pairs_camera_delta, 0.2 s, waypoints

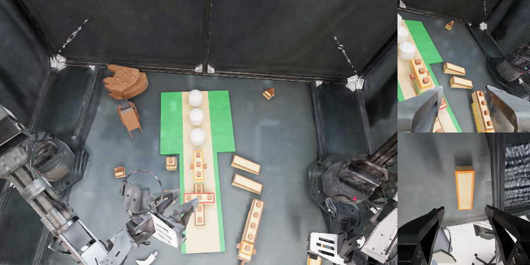R 337 334 723, -2 46 89, 96 25 -11, 61. L -30 151 624, 64 -41 65, 76 21 -62, 50. Camera 867, 1 -44 -90

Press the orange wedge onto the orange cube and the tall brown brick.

R: position x=+3 y=+3 z=+12 rotation rx=+0.6 ry=+0.2 rz=-0.6 grip=+1 | L: grip=-1
